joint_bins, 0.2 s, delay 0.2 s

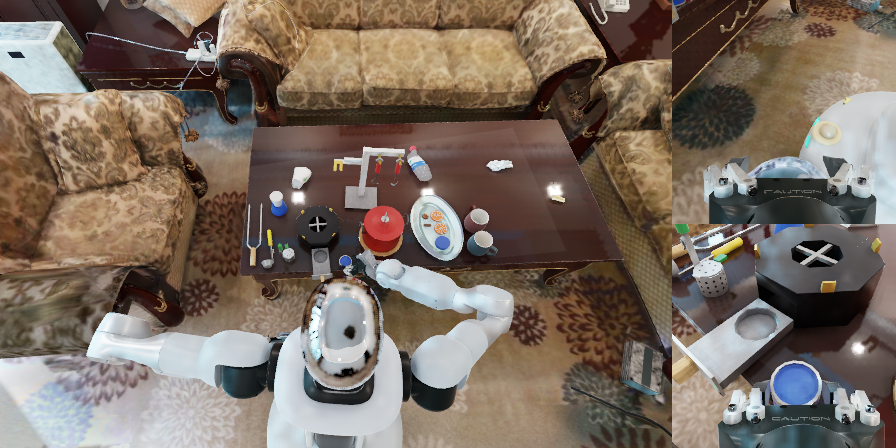R joints -6 49 -62 91 62 -19 7, 489 -8 28, 44 52 -73, 77 -64 0, 55. L joints 22 -11 91 -105 -27 -23 -11, 126 212 -18, 30 -64 -71, -91 -42 0, 81. Camera -91 8 1405, 48 2 -87, 6 -100 1

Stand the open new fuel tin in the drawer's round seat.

130 126 130 133 130 124 129 35 125 132 126 124 127 131 133 206
